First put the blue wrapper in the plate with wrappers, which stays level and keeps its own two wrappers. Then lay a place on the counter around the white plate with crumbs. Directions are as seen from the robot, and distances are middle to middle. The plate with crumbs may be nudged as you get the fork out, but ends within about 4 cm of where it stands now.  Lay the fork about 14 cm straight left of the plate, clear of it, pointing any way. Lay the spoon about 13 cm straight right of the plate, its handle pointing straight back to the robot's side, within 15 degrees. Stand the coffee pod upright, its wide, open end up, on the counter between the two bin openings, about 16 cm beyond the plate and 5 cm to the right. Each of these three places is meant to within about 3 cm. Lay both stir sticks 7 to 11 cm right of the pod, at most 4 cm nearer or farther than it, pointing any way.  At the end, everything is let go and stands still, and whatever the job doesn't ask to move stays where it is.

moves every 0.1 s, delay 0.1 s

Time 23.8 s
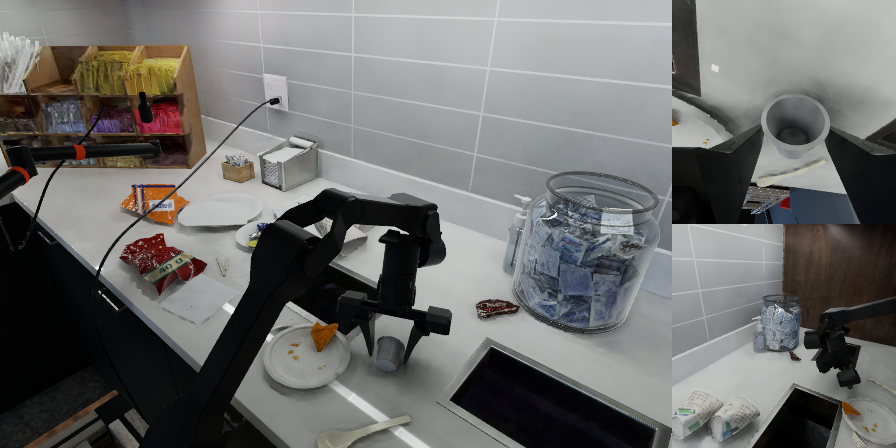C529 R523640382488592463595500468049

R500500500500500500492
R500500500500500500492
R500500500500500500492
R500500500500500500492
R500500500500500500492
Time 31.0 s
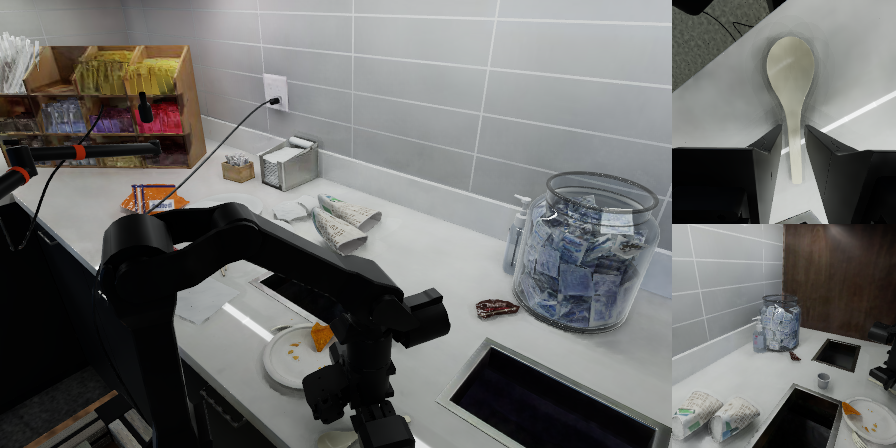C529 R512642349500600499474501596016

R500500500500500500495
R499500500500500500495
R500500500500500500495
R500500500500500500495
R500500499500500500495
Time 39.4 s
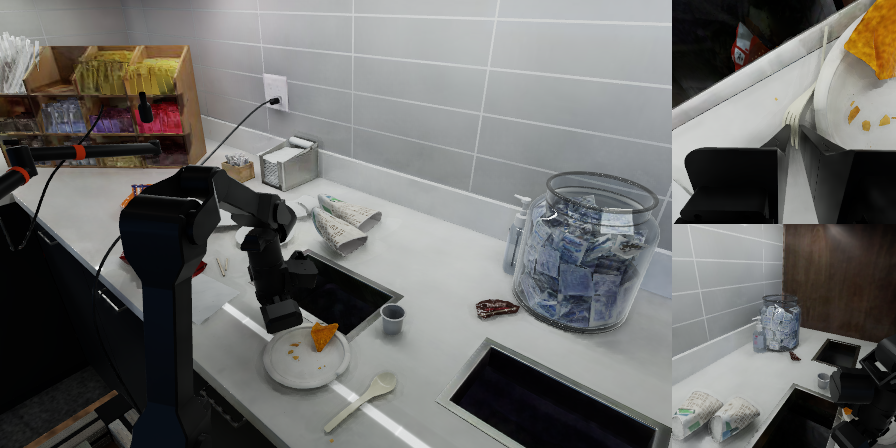C529 R474642405508600503535500406005

R500500500500500500495
R500500500500500500495
R495498508500496500506
R489496516500492500500
R483488511500486500500
R481481501500482500500
R487486498500488500500
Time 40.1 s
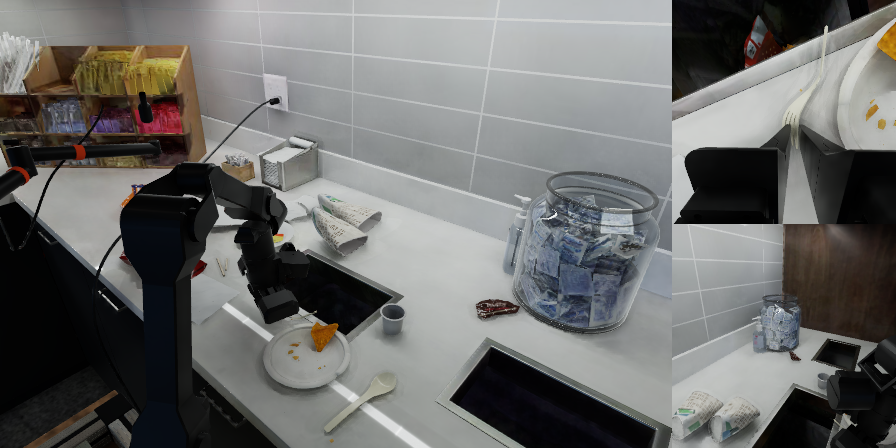C529 R468637408507600504552500415005

R495494500501496500500
R500500500
hold
hold
hold
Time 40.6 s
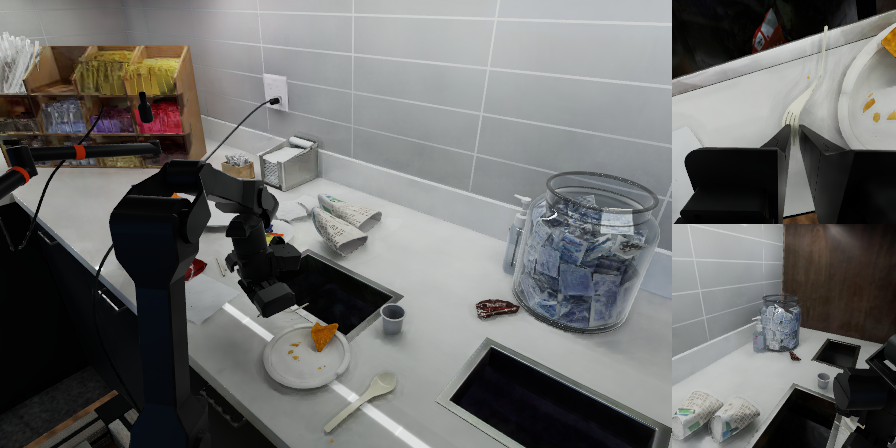C529 R467637408507600505554500416005

R488500498500491500500
R476501495500481500500
R473505493499479499500
R478508495500483499500
R487510497500491500500
R494511498500495500500
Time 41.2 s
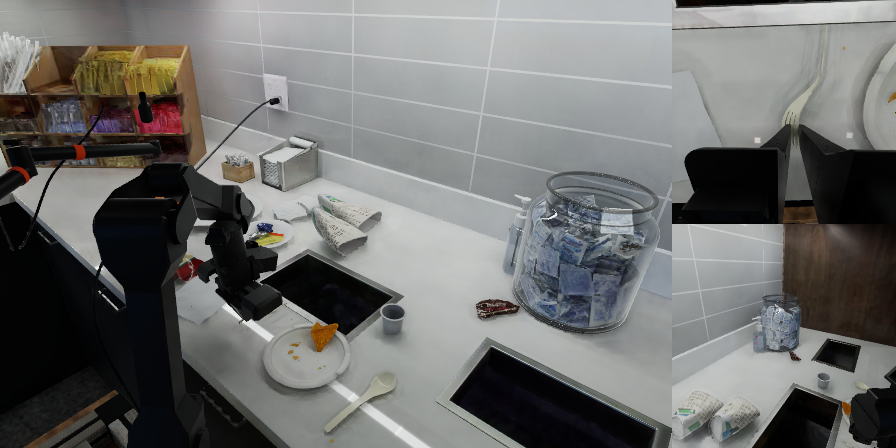C529 R457639406506600506574500433005

R498509499
R499507499
R500504499499500500527
R500501500500500500527
R500500501500500500516
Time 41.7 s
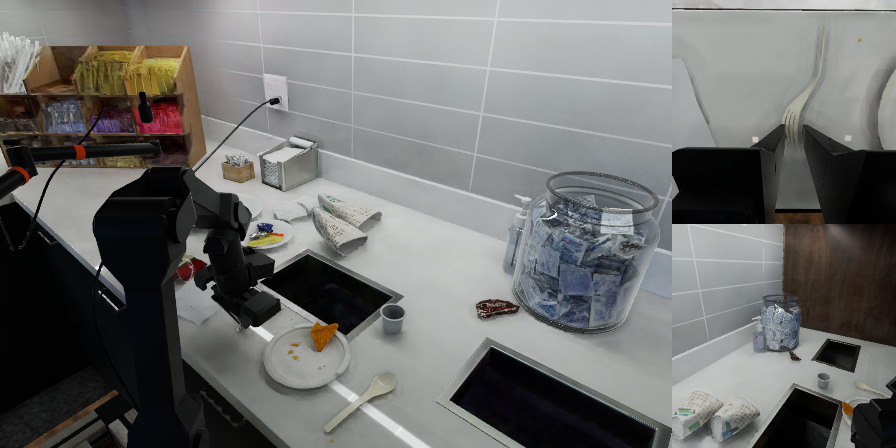C529 R457642405506600506575500434035

hold
hold
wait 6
R499485501
R499469501500499500500
R492468524503489498500
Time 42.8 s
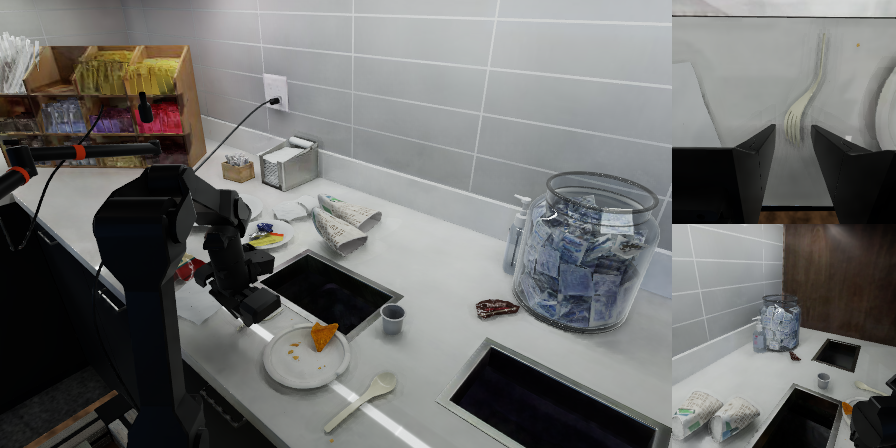C529 R456636406506600506575500434032

R484475544505479497500
R478486559507473496495
R478494560507472496495
R478499562507472497494
R478500563508472497495
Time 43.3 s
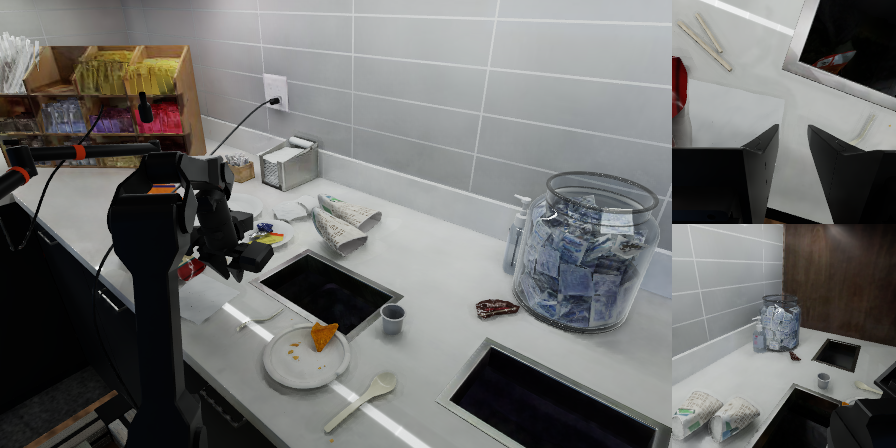C529 R446630433505598519596500471024

R478501561508472498494
R479500559508472498500
R482501547506478499500
R486501535504484500500
R493500518502492500500
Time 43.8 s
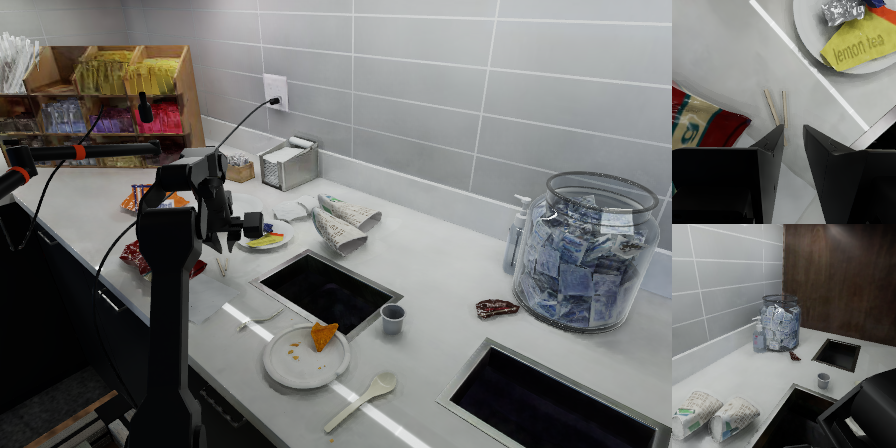C529 R436632458496595529599500512017

R498499506501497500500
hold
hold
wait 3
R500510504501499500500
R499519509
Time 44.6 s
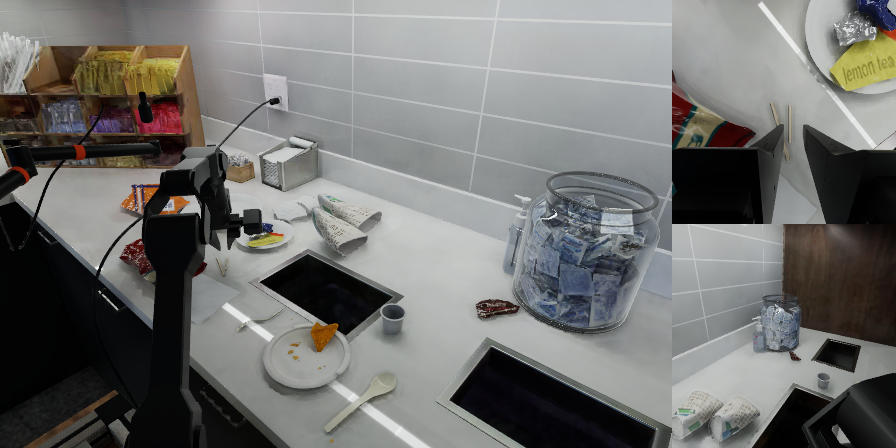C529 R435633460495595530599500515017

R500520509
R500516507501500500500
R499511506
R500509504
R501506502
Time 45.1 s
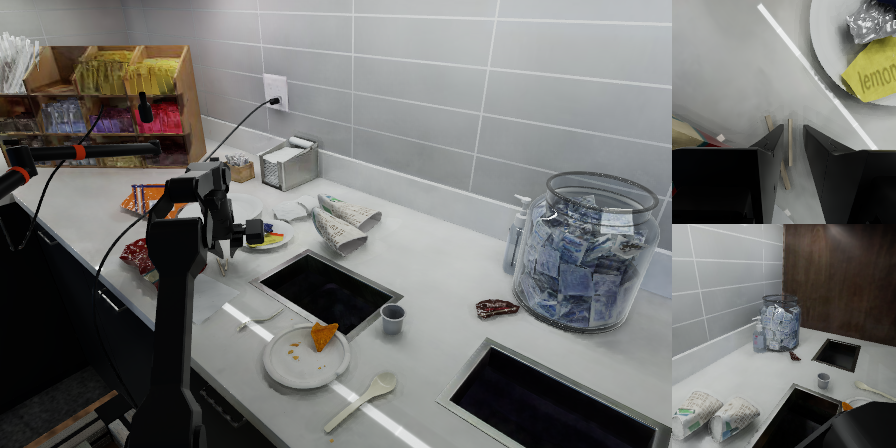C529 R435641463495595531599500515017

R500504502
R500503501500500500495
R500501501500500500495
R500499501500500500494
R500500500500500500495
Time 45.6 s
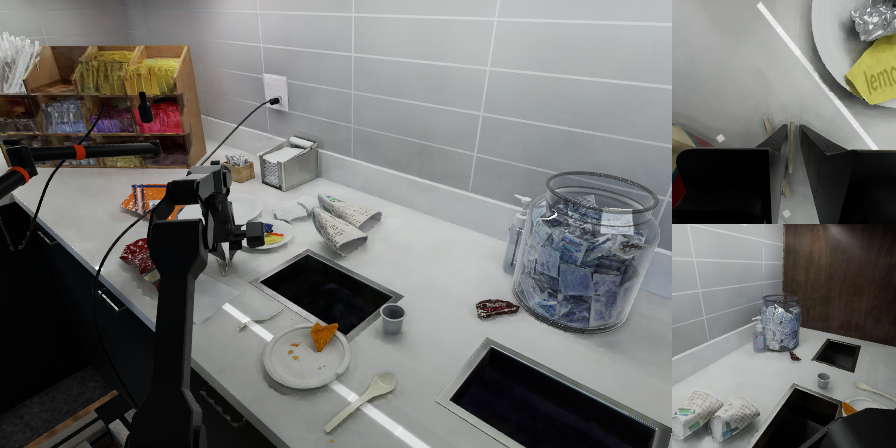C529 R435642464495595532599500515006

R500500500500500500495
hold
hold
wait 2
R501489498
R502479497
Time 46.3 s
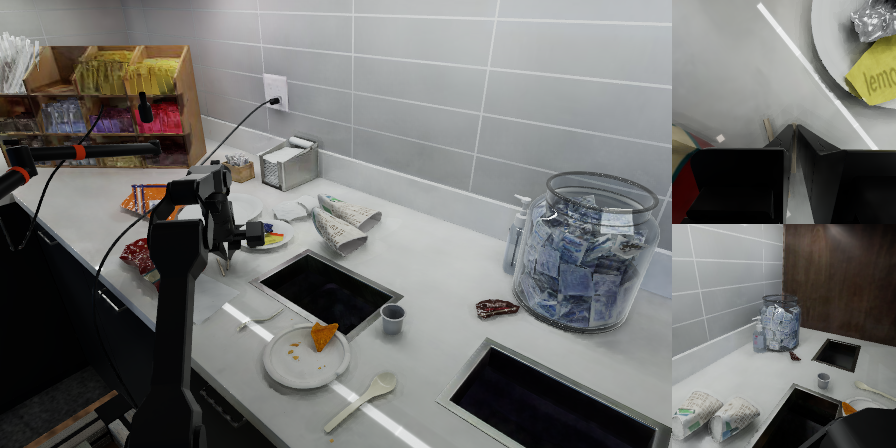C529 R435642463495595531599500515002

R506476493
R509480490
R506491493
R502498498
hold
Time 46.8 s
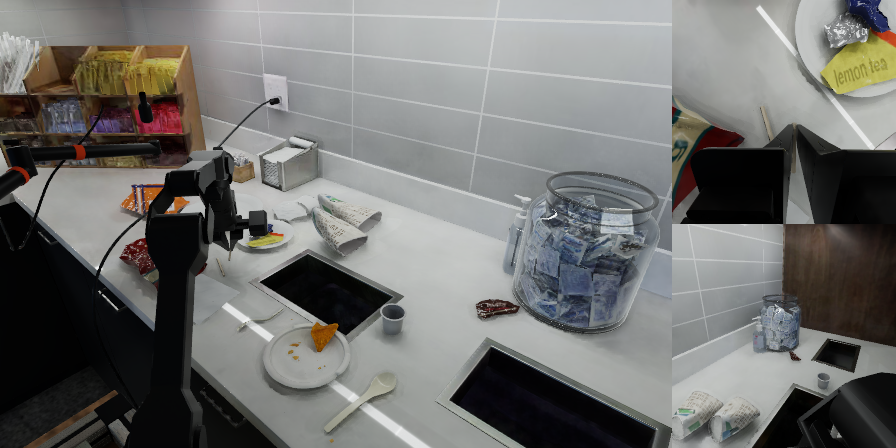C529 R438634461495595532599500515002

hold
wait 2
R507496484
R515493469500499500500
R525489453
R532487445500498500500
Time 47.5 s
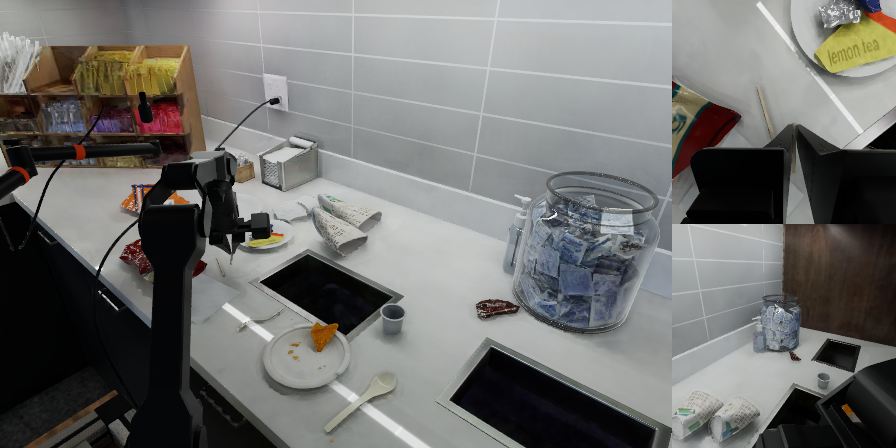C529 R443631450494595531599500516002

R538489442
R542491444500498499500
R546495447
R550497449499498499500
R552498451
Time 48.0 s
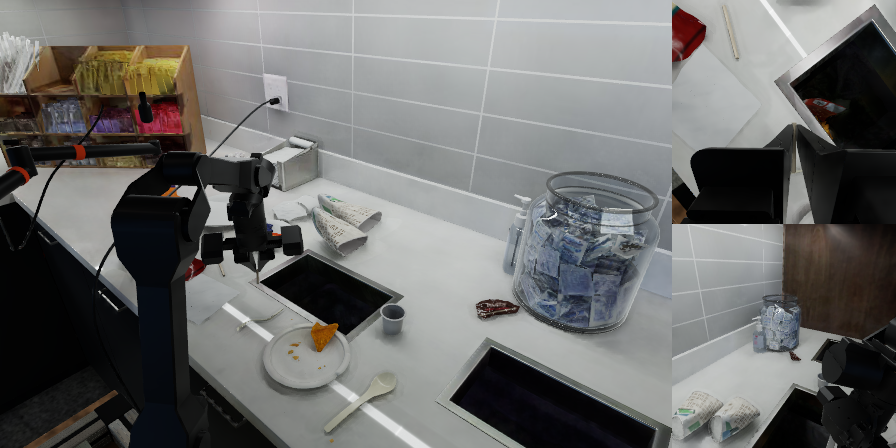C529 R466625424494595531598500519002

R552498451
R553499452500498500500
R553499452
R555500455500498499500
R557502458
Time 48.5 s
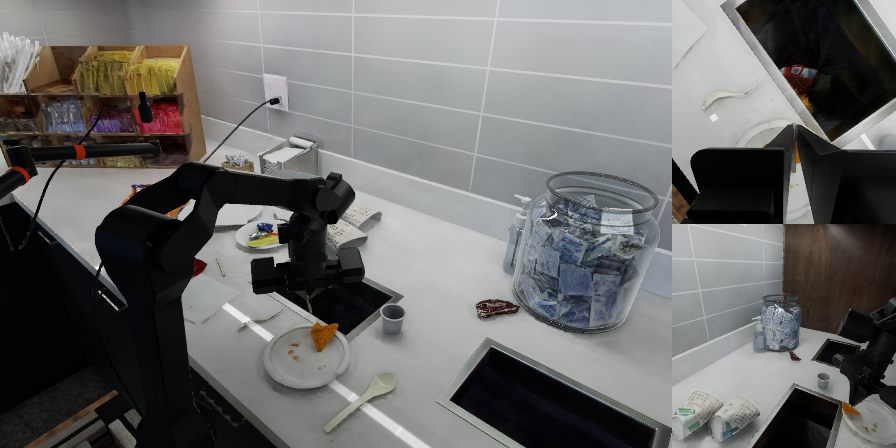C529 R496624398492595531598501521002

R560505463500499499500
R563507468
R566509476500498499500
R567512482
R559516499
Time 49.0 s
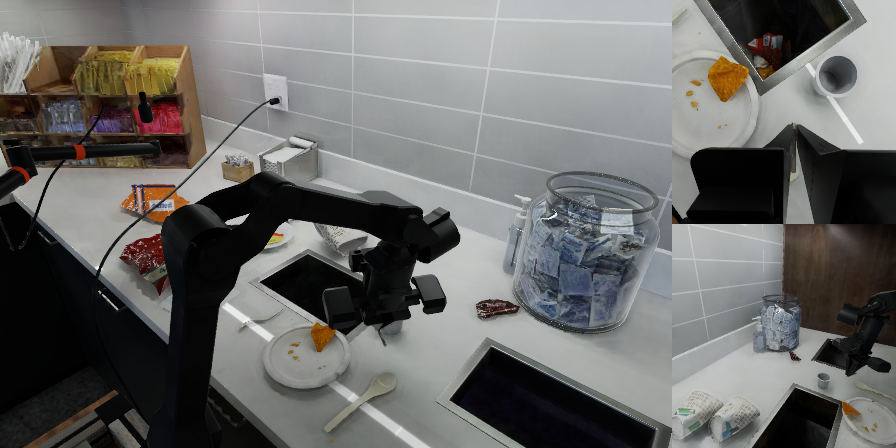C529 R528630386492595531597501524002

R552519512500499500500
R532521516
R519521511
R507519505
R503515502
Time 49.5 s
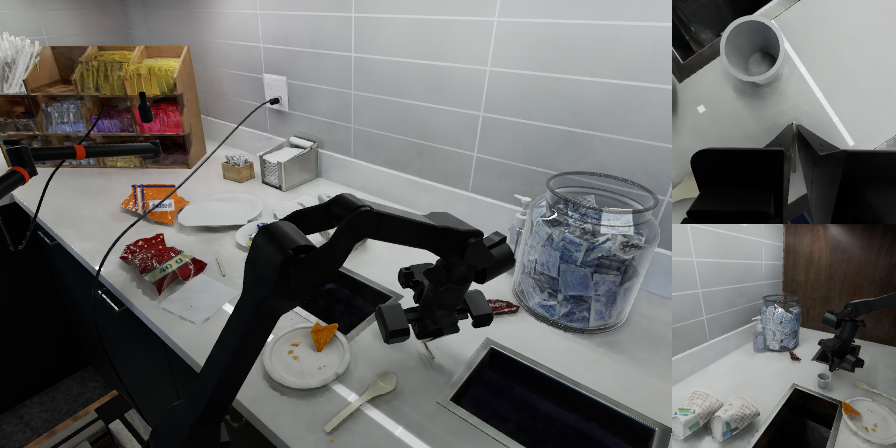C529 R540640391491595530597501525002

R500510501
R500507501
R500503500500500500515
R499501500500500500515
R499501500500500500509
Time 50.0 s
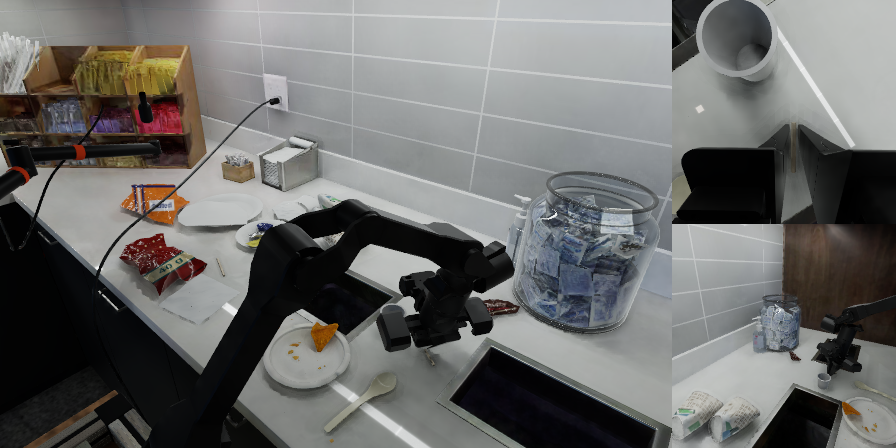C529 R540642391491595530597501525018

hold
hold
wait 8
R500484500
R498469500
R480462511500499499500
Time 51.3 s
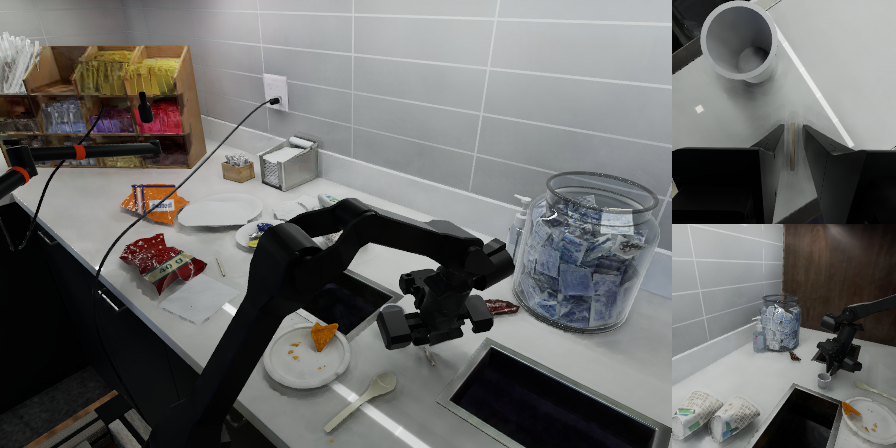C529 R539635392491595530597501525016

R461467522499498500500
R449477531498497500500
R445485532498497500500
R443489533498498500500
R443489534499498500500
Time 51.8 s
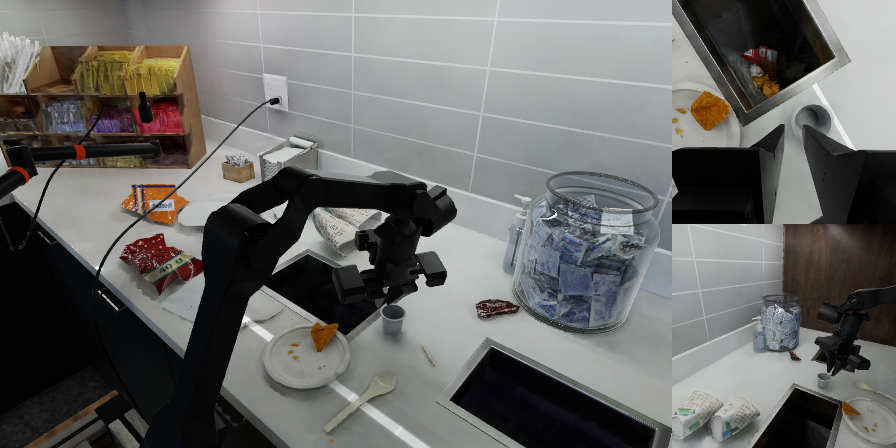C529 R516625405491596527596501529016

R443492534499497499500
R443495534498497500500
R444498534498498500500
R444499535499498500500
R443503535499497500500
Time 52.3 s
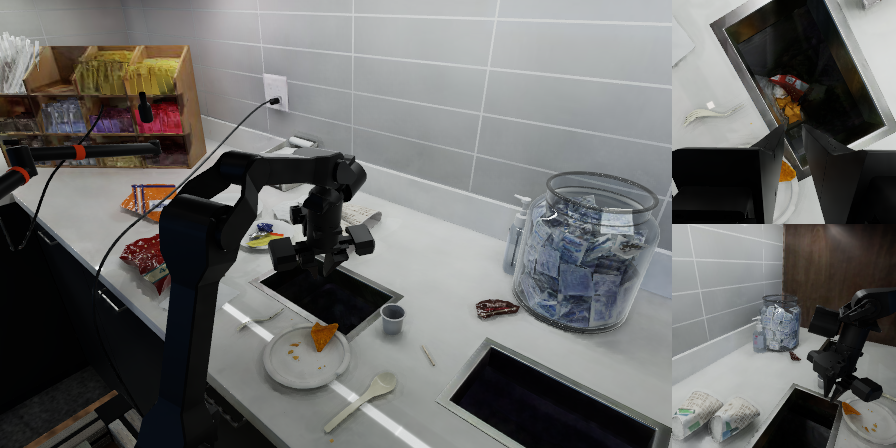C529 R484623424491597524594501534016

R443504535498497500500
R444506535498498499500
R443507535499498499500
R444509535499498500500
R444509535499497500500
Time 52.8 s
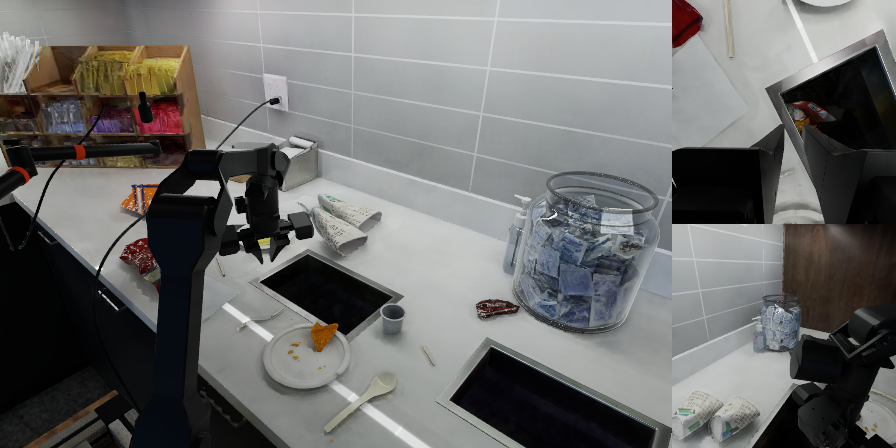C529 R455627441491597521592500538016

R445510534499497500500
R446511533499498500500
R458509526499498500500
R467506520
R485503510
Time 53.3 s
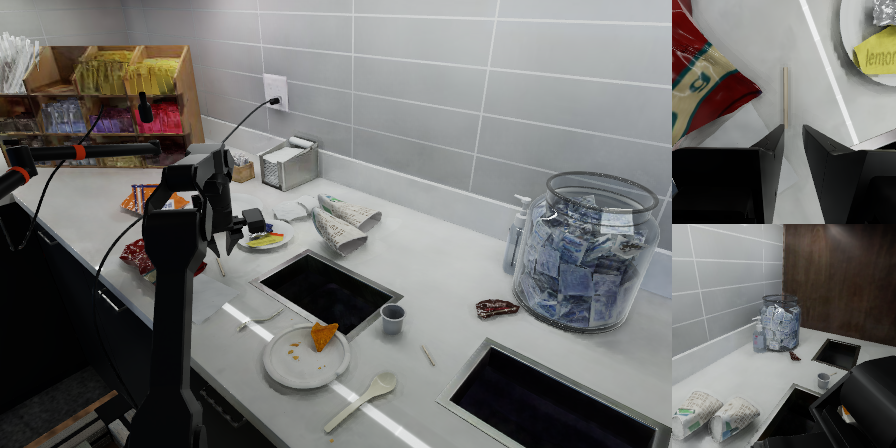C529 R434632453491598519591501542016

R495501504
hold
hold
hold
hold
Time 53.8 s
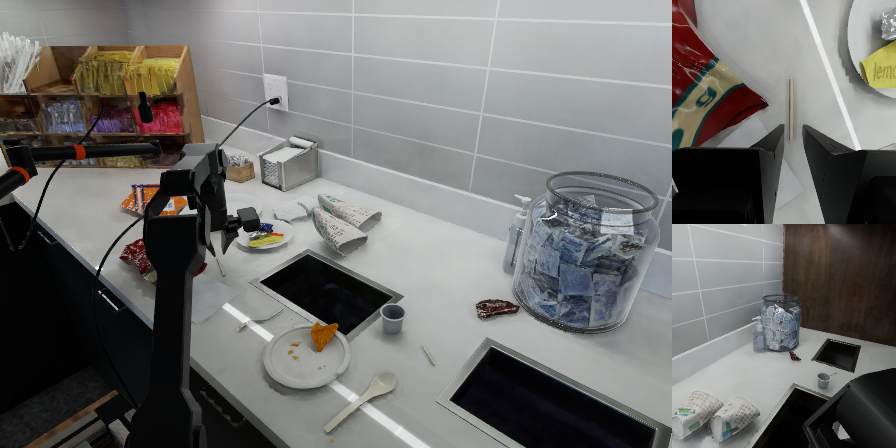C529 R434632453491598519591500541016

R499510503
R498519506499499500500
R498521505
R498517504
R499511503
R500509503
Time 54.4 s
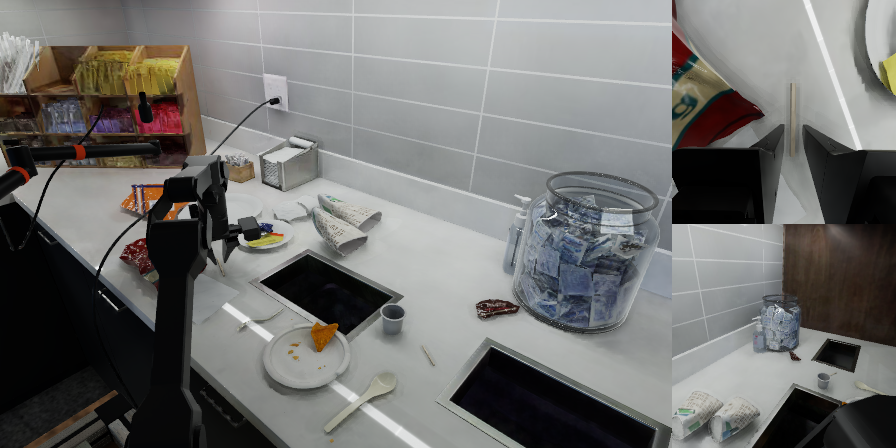C529 R433640456491598518591501542016

R500507502
R500505501
R500502500500500500495
R500500500500500500495
R500499500500500500495
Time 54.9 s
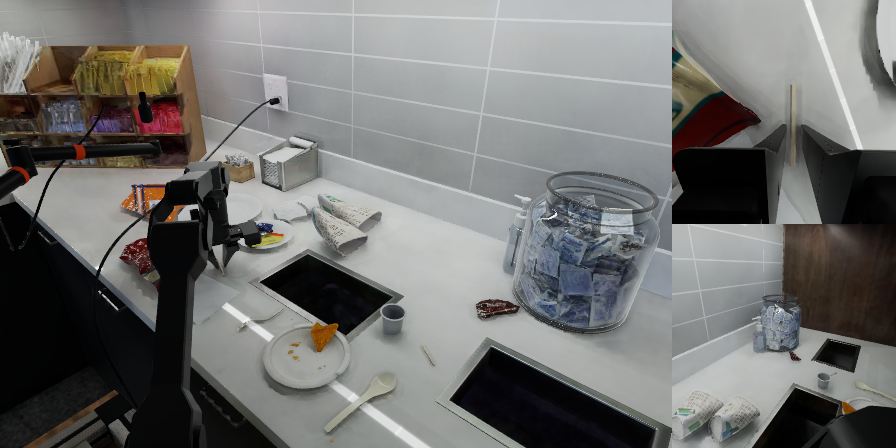C529 R433642456491598518591501542010

R500500500500500500495
R500500501500500500495
hold
hold
hold
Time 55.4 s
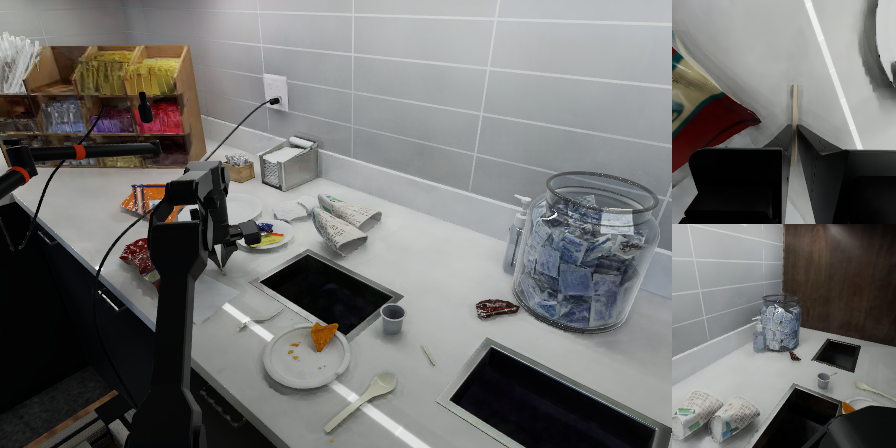C529 R433642456491598518591501542003

hold
R501490498501500500506
R502479497
R506477493
R510480491
R507491493
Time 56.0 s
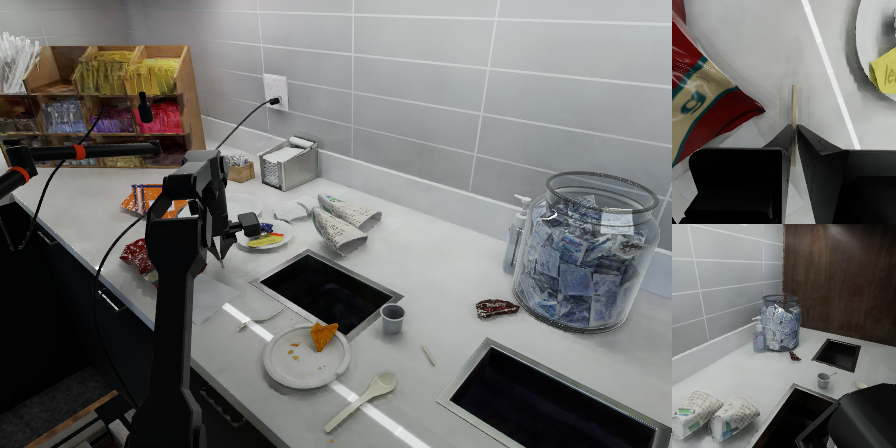C529 R435635454491598519591500542003

R502497498
hold
hold
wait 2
R510495487
R522490474499502500500
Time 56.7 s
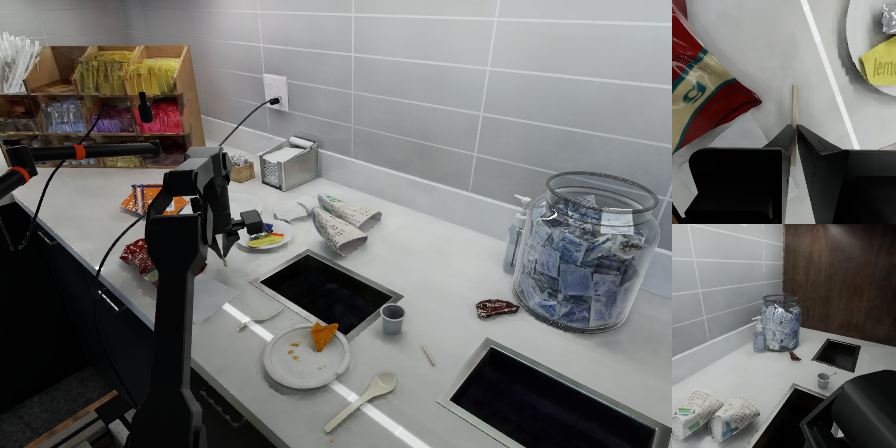C529 R436633452491598518591501542003

R537486459499503500500
R544486452500504500500
R549489449500503499500
R550491449500503499500
R551495450500503500500
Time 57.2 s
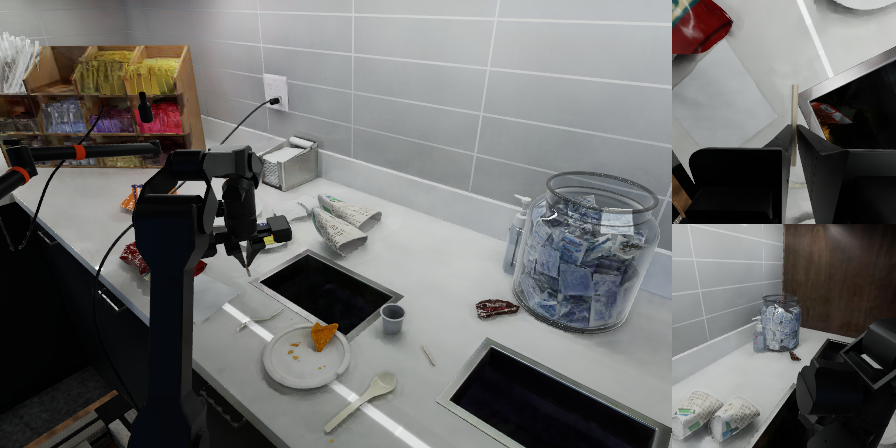C529 R458626429492598518593500537003

R553497450
R554498451500503500500
R553498451
R554499453500503499500
R555500453
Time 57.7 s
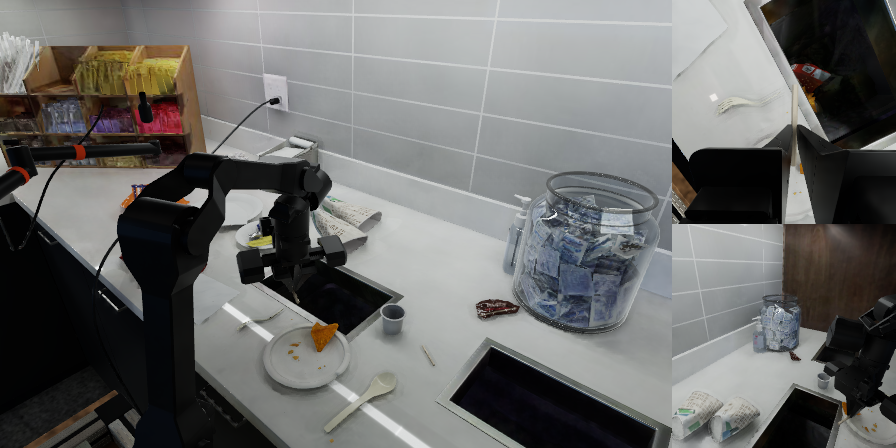C529 R486624406493598519595501533003

R559501458500502499500
R561502462499502500500
R565504470500503500500
R567506475
R570509482500502499500
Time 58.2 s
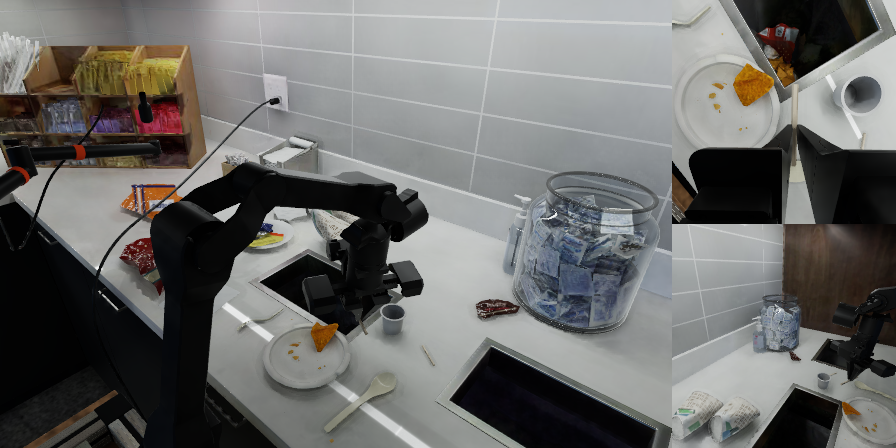C529 R518626388493598520596501528003

R570510487
R561515503500502499500
R553519515
R533523518500501500500
R518523512
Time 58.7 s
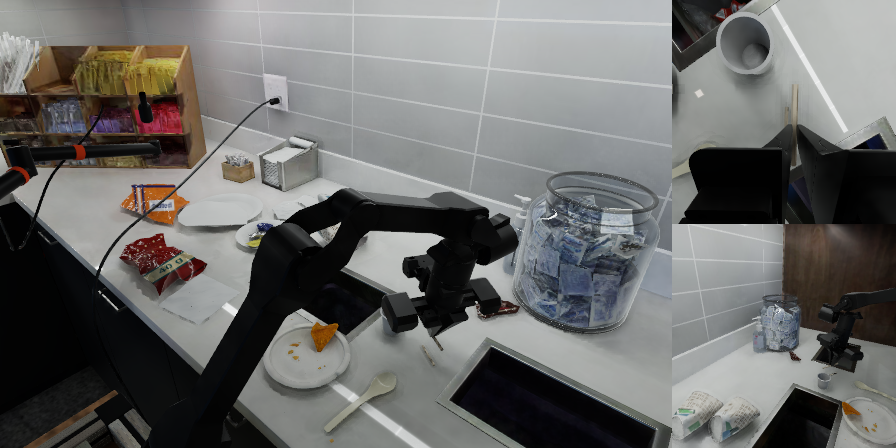C529 R545635390494598519596501527003

R507519506
R504514503
R502509501
R500508500
R500504500500501500514
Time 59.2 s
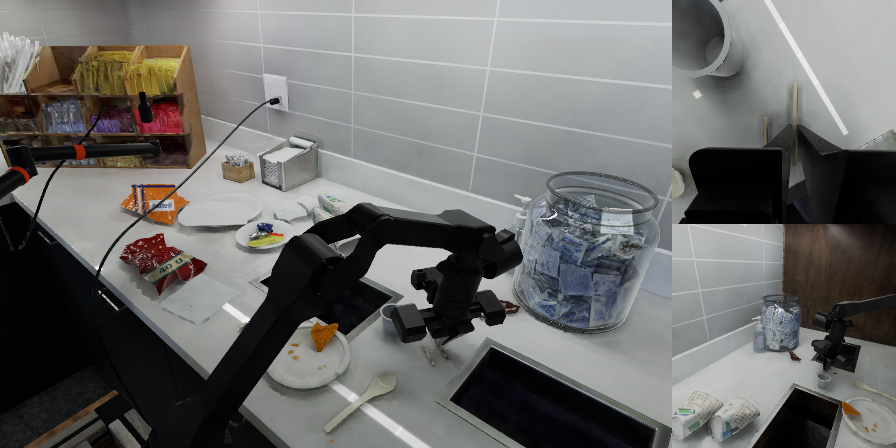C529 R547642392494598519596501526003

R500501500500501500514
R500500500500501500509
hold
hold
hold
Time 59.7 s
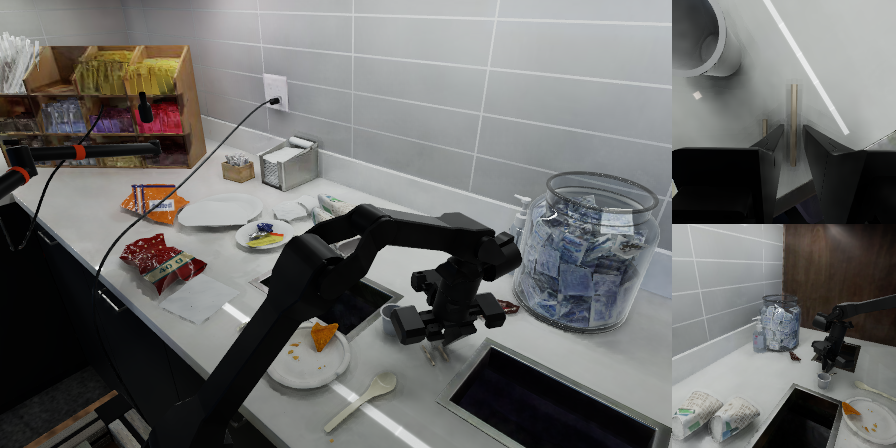C529 R547642392494598519597501525016

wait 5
R499485499
R498470497500501500500
R494460492503508500517
R489460487505514501517
R488468485506516501522
R488474485505516501514
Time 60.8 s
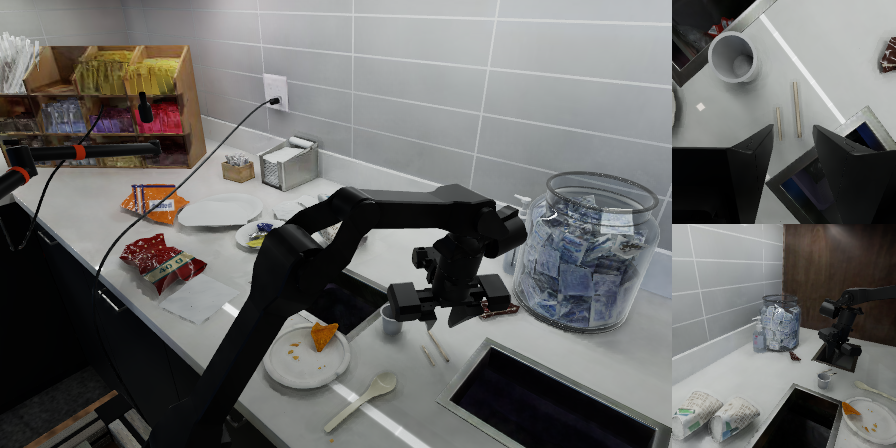C529 R543624387497597526600501507047

R488477486506516501522
R488477485506517500513
R488477485506516500520
R489478485505516500513
R491482489504512500514
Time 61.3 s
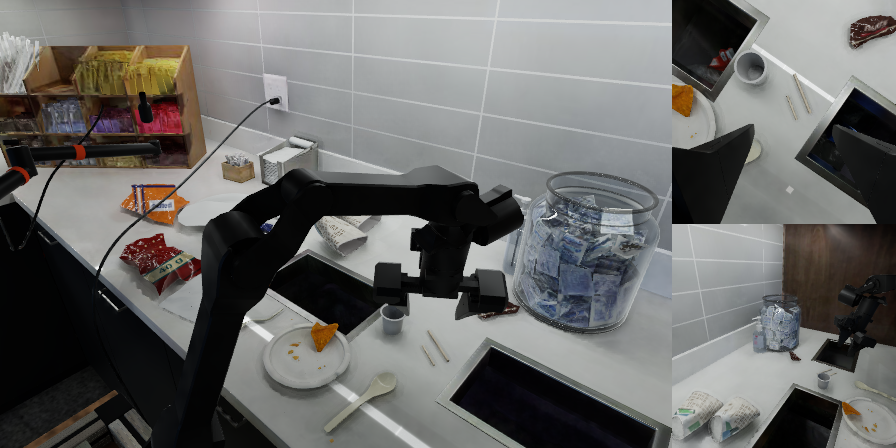C529 R538613380506594534598501479081

R493486492503509499506
R496493496502505500500
R499498499
hold
hold
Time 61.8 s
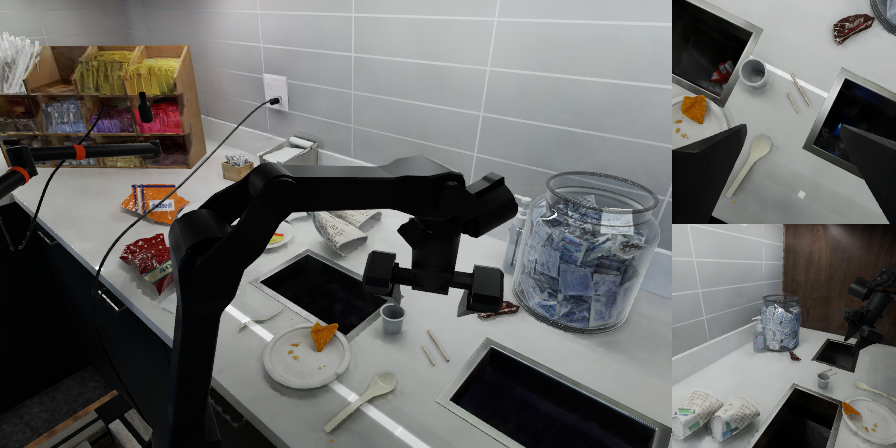C529 R537610379509593536596501473086

hold
hold
hold
hold
hold
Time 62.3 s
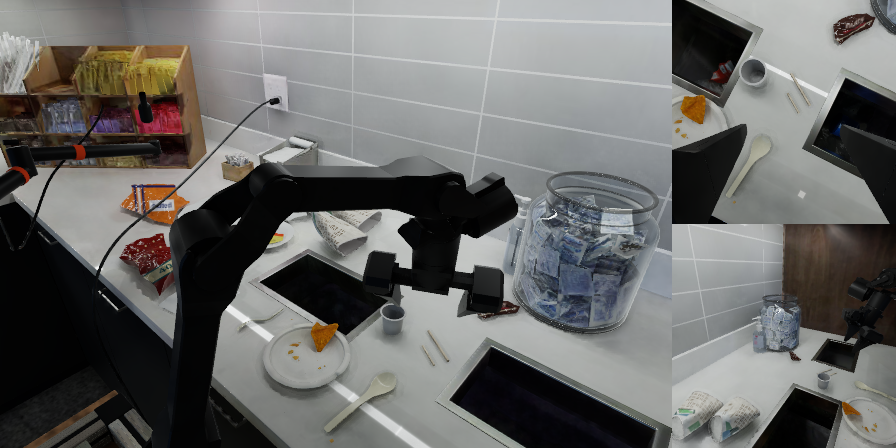C529 R537610379509593536596501473086

hold
hold
hold
hold
hold
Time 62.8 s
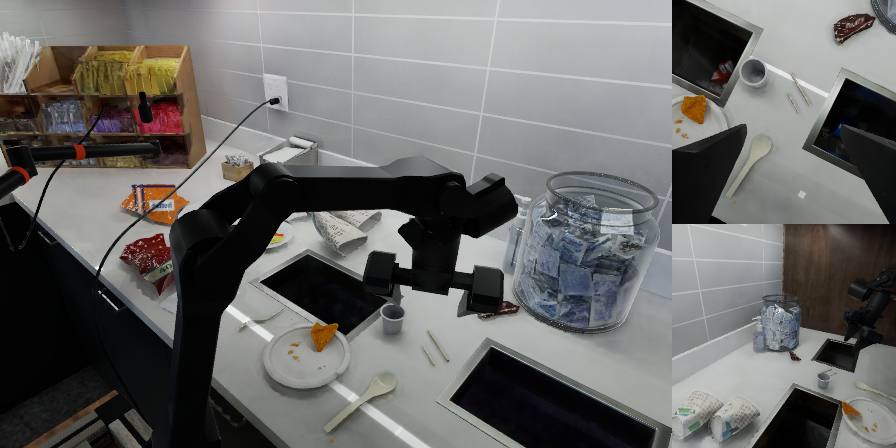C529 R537610379509593536596501473086

hold
hold
hold
hold
hold
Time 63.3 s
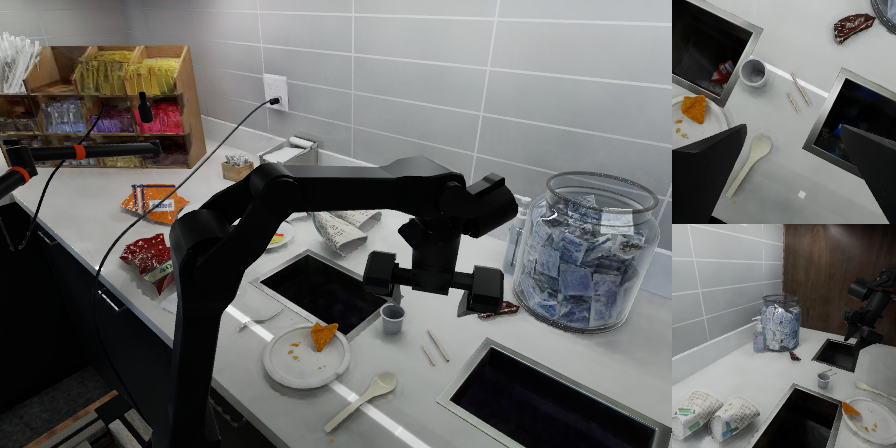C529 R537610379509593536596501473086

done
